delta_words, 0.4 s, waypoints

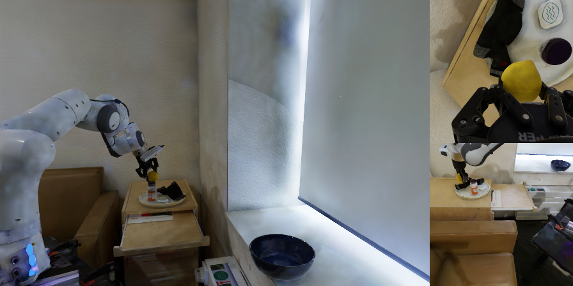R -362 405 1501, 30 92 25, -58 38 -72, 62. Camera 644, 0 13 99, 100 -2 0

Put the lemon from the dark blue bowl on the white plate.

R right 1 down 47 away 2 tipaway 0 close 40
